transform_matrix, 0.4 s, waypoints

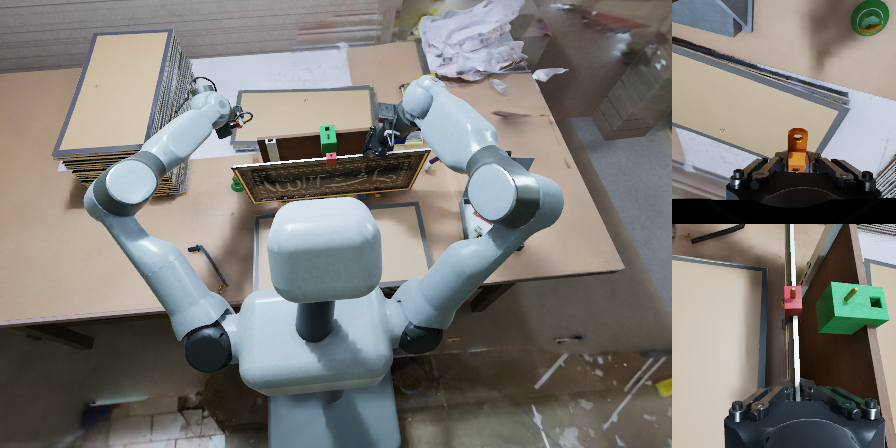R 499 -162 315, 18 41 -89, 98 1 20, 10. L 746 215 261, 61 -8 -79, -17 96 -23, 20. Camera -193 -37 1215, 47 -3 -88, -9 -100 -1
right matrix: -0.095 0.979 0.181 0.499 0.911 0.013 0.411 -0.162 0.400 0.204 -0.893 0.315; gripper: 0.010
left matrix: -0.775 -0.167 0.609 0.746 -0.273 0.958 -0.085 0.215 -0.569 -0.232 -0.789 0.261; gripper: 0.020

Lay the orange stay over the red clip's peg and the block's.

right matrix: -0.095 0.979 0.181 0.500 0.912 0.012 0.411 -0.162 0.400 0.204 -0.893 0.315; gripper: 0.000
left matrix: -0.780 -0.200 0.592 0.674 -0.250 0.968 -0.001 0.103 -0.573 -0.149 -0.806 0.347; gripper: 0.000
